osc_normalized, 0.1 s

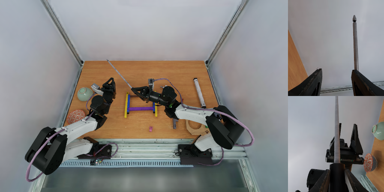R 275 53 270, 34 94 6, 19 -1 -98, 18. L 349 189 254, 98 -15 8, -10 -7 99, 39. Camera -107 4 858, 51 0 -86, 0 -100 0

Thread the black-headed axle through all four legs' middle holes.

[0.000, 0.000, 0.000, 0.000, 0.000, 0.000, 1.00, 0.005, -0.012, 0.005, -0.015, -0.006, 0.005, 0.18]
